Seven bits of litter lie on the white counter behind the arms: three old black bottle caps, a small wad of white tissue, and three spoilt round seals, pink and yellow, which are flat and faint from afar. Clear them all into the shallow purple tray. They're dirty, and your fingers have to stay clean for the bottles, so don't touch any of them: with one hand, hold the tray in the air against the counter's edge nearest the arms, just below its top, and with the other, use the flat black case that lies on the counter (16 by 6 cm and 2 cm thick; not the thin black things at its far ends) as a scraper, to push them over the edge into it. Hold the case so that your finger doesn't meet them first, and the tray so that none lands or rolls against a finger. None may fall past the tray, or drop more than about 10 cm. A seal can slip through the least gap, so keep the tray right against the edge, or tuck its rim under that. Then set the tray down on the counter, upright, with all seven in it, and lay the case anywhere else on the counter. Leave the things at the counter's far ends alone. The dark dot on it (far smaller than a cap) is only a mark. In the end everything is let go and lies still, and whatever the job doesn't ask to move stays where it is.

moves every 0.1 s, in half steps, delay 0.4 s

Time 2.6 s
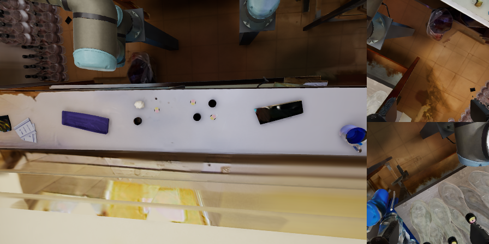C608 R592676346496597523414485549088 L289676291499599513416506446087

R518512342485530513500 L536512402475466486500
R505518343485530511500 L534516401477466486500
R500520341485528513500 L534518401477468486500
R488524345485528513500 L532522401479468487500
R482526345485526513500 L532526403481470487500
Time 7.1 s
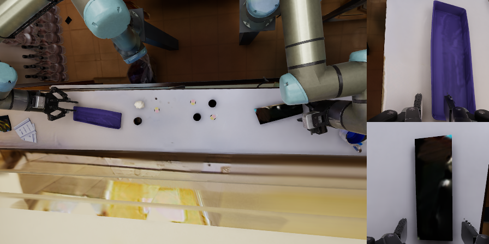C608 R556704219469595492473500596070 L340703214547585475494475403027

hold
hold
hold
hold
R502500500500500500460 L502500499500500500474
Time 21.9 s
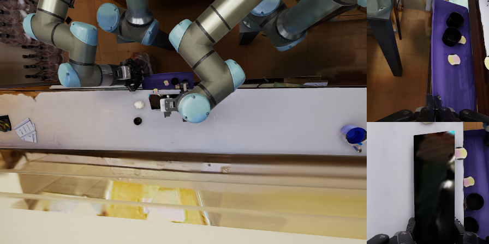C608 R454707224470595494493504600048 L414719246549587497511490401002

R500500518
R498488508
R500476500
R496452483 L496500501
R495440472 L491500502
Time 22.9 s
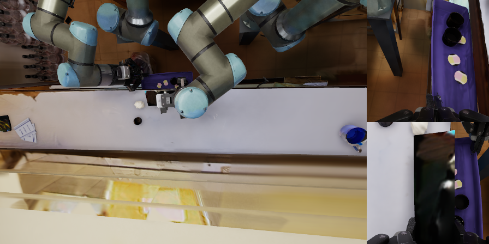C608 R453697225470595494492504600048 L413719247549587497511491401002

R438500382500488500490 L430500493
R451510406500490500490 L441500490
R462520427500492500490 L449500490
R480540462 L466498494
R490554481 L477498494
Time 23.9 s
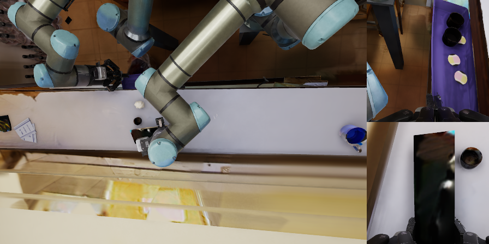C608 R435705191471595490480504598048 L391719246549587497511491401002

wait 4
R498500510 L496500501
R497500520 L490500500
R493500546 L492500500
R491500564 L496500499
R487500579
R486500581
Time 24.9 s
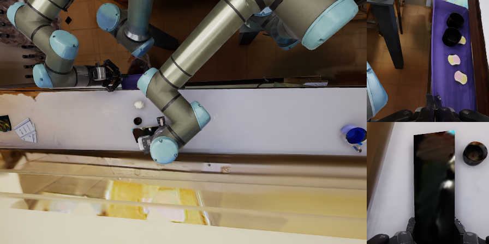C608 R434707193471595490480504598048 L391719246549587497511490401002

R486498583
R486498583
R487498577
R489498571
R492498551
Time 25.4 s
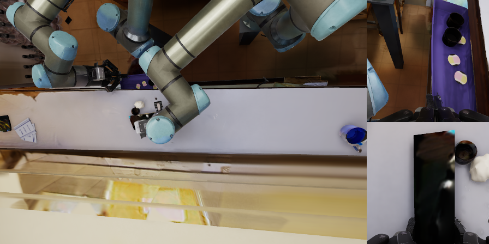C608 R432707209471595490480504598048 L390719246549587497511490401002

R495498538
R495498528
R497498530
R495498528
R495498528
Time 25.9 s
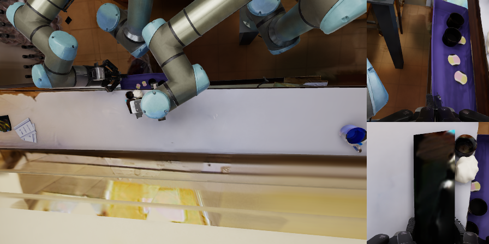C608 R429707223471595490480504598048 L390719246549587497511490401002

R495498528
R495498528
R496498524
R497498522
R499498514
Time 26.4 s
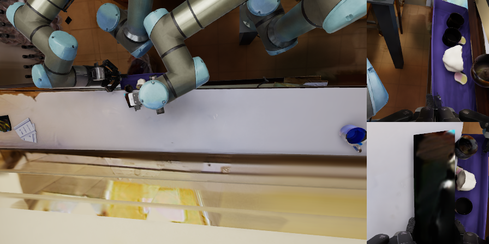C608 R428707230471595490480504598048 L390719246549587497511490401002

R499498506
hold
hold
R503490488 L500500510
R503480478 L499500520
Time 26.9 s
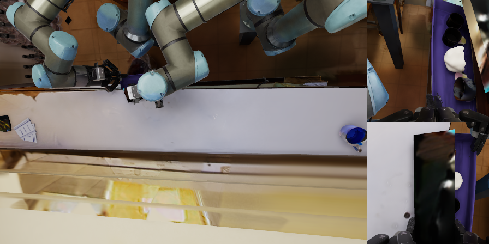C608 R428707234471595490480504598048 L390719246549587497511490401002

R515476448500504500490 L499496537498500501498
R525480430 L499490547
R539488409500508498490 L499464537494500501498
R544494406500508500490 L500442518492500500498
R547498402500512500490 L500422502488500499498
R548500403502510500490 L500418500488500499498
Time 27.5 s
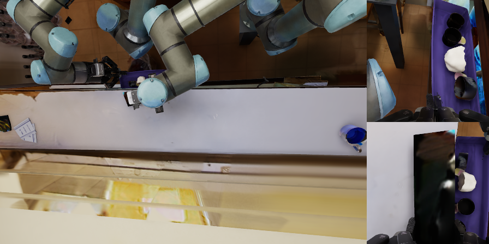C608 R430704226471595491481504598048 L390718251548587496511490401002

R547498402502510500490 L500432484490502500498
R547500402500510500490 L502452467492502500498
R537506425500508500490 L503480437
R528514445 L502494416
R512520476 L503504402
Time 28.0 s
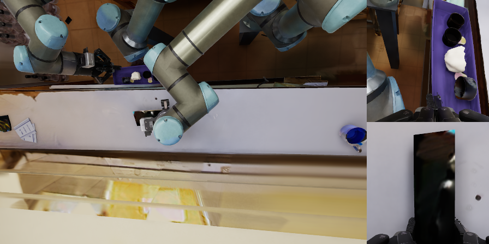C608 R442703201471596494489503599048 L390701252548587489511481402002

R503520488 L504504400498500500498
R498514500 L504504408
R498506500 L503506418
L503516447496500499498
L501526469493500496498
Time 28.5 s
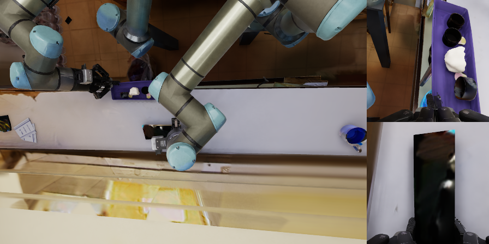C608 R447706192471596495492503600048 L390700234548587487510480403002

L500530492493500496498
L499526496495500497498
L500514500
L500506500
hold
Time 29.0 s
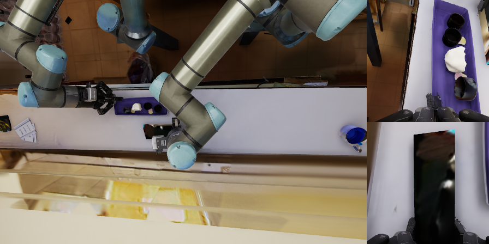C608 R447707192471596495492503600048 L391704223550585483510475404002

hold
R500500500500502500518 L500502502500500500514
R500500500500502500518 L501502502500500500514
R500498500500502500518 L501502502500500500513
R500498500500500500512 L500500500
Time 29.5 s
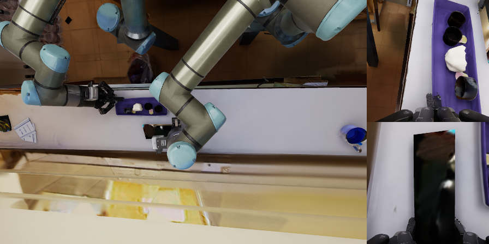C608 R446707192471596495492503600048 L391705223550585483510474404002

R504488499 L496492501
R506482499 L491484502
R514456501 L478460507
R519438505 L467446510
R523424506 L460434513
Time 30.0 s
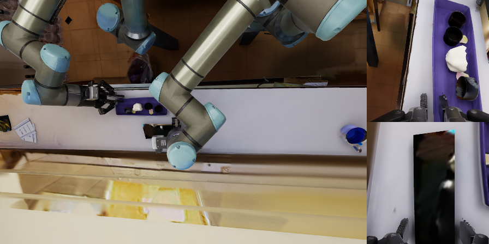C608 R446707192471596495493503600066 L391705223550585483510474404016

R523424506 L460436511
R518442502 L471450509
R512460501 L480468505
R506482501 L491486502
R502490500 L494494499
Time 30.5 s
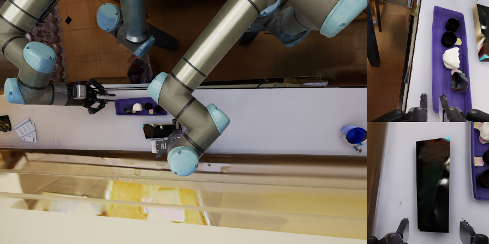C608 R450694193471596495493503600066 L384694225550585483510474404016

hold
hold
hold
hold
hold
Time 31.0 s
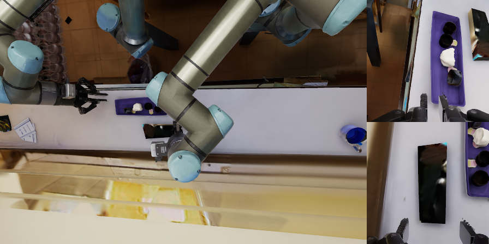C608 R452690193471596495493503600066 L381690226550585483510474404016

hold
hold
hold
hold
hold
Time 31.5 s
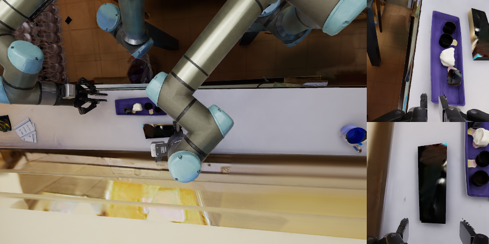C608 R452689193471596495493503600066 L381690226550585483510474404016

hold
hold
hold
hold
hold
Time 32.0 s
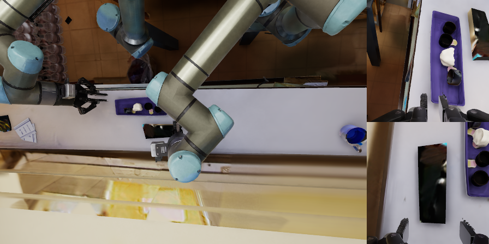C608 R452689193471596495493503600066 L381690226550585483510474404016

done
